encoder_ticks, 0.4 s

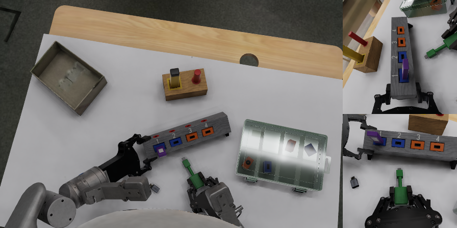R joints 37 41 -127 -105 43 -24 -54, 214 -31 22, 65 56 -51, 65 -76 0, 23. L joints 40 11 3 -106 41 -19 -28, 266 99 42, 65 -58 -50, -76 -42 -50, 44. Camera 134 17 944, 24 4 -97, 18 -98 0
2467,2518,602,858,2534,1780,1432,23,2507,2176,2082,841,2509,1829,1731,44

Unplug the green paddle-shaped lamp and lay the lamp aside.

2462,2516,604,859,2528,1780,1425,36,2507,2176,2082,841,2509,1829,1731,0
